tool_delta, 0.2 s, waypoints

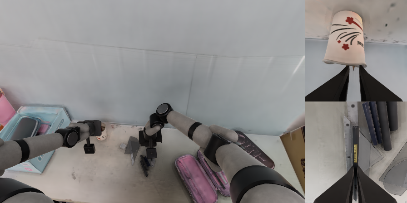R -23 774 473, 0 100 -1, -100 0 -7, 5. L -288 700 549, 0 67 74, -100 0 0, 16. Camera 792, -1 70 71, 100 2 0

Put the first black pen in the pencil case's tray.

R500500500500500500495 L502499500500500500501
